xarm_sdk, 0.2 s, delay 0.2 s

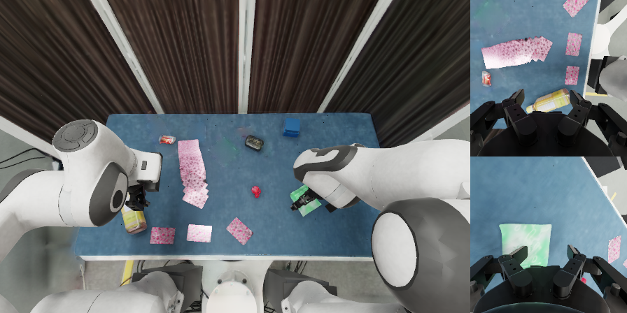R 327 -234 24, -23 31 -92, -56 74 38, 73. L 301 259 231, 0 0 -100, -100 -6 0, 82. Camera 134 -12 888, 39 3 -92, 5 -100 -1
right.set_servo_cartesian([326.6, -234.0, 23.5, 157.5, 0.1, -142.8])
right.set_gripper_position(733)
left.set_servo_cartesian([300.9, 258.8, 230.6, 180.0, -0.1, -86.3])
left.set_gripper_position(820)

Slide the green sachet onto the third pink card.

right.set_servo_cartesian([306.8, -195.7, 23.8, 157.8, 0.1, -139.6])
left.set_servo_cartesian([300.9, 258.8, 230.3, 180.0, 0.0, -86.4])
